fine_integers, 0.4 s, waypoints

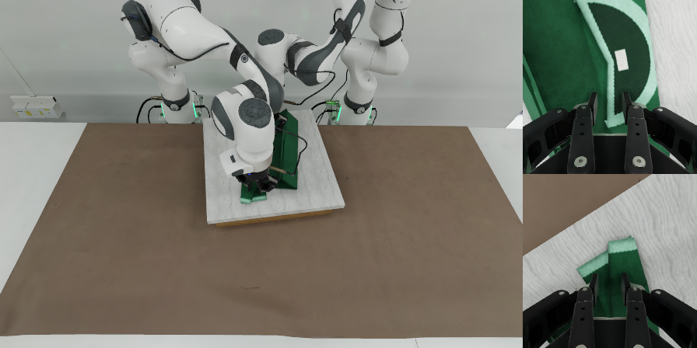R 559 -45 115, -9 0 -100, -37 -93 3, 32. L 337 -12 120, 7 -2 -100, -33 -95 -1, 32. Camera 1059 -38 880, -59 1 -81, 0 100 2
55889,-4509,11502,30684,-5854,-1415,3153,33744,-1171,11989,30923,-5172,1200,3235

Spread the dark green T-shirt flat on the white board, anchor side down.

55914,-4677,11044,30809,-5869,-1288,36,33432,-983,11421,30973,-5184,1263,0
